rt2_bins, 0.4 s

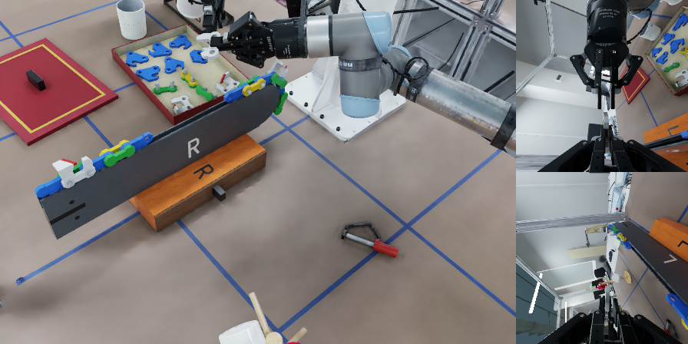R 405 -76 347, 69 70 -21, -30 1 -95, 20. L 426 -24 341, 66 -72 -22, -31 1 -95, 8. Camera 936 621 904, -47 -46 -75, -75 66 7

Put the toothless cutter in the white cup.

0 131 131 127 128 128 128 197 128 128 128 128 128 128 255
